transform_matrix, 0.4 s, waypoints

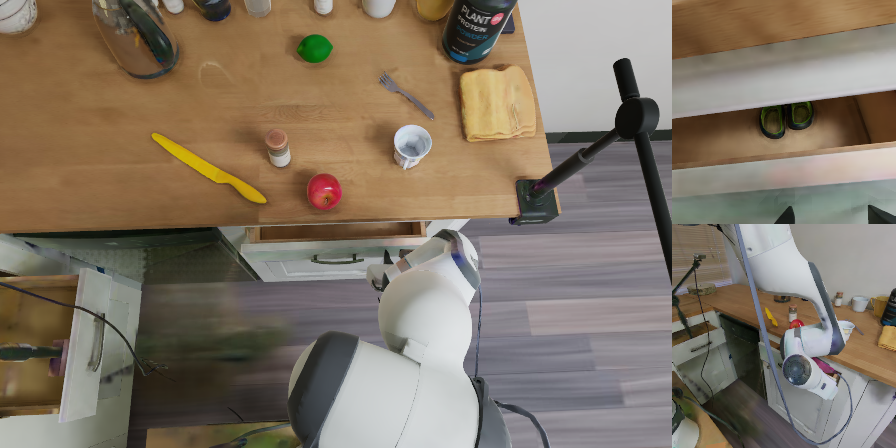R 478 -215 417, 63 12 -76, -1 -99 -16, 45. Camera 241 -32 1456, 30 -3 -95, -4 -100 2
matrix: 0.773 -0.008 0.635 0.478 -0.106 -0.987 0.117 -0.215 0.626 -0.158 -0.764 0.417; gripper: 0.045

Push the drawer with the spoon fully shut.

matrix: 0.729 -0.001 0.684 0.524 -0.100 -0.989 0.106 -0.212 0.677 -0.146 -0.721 0.412; gripper: 0.046
